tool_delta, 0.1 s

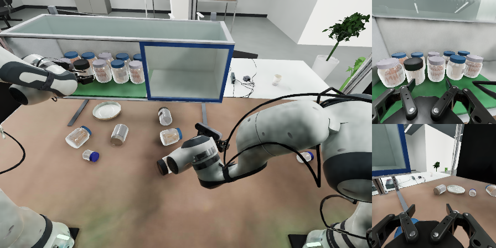R 191 650 578, 65 32 69, 74 -5 -67, 88. L -511 485 826, 17 30 94, 99 -2 -17, 87. Camera 822, 2 71 71, 100 -3 0

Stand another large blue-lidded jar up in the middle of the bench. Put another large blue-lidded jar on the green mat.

R503535521494484497500 L491535488491503503501
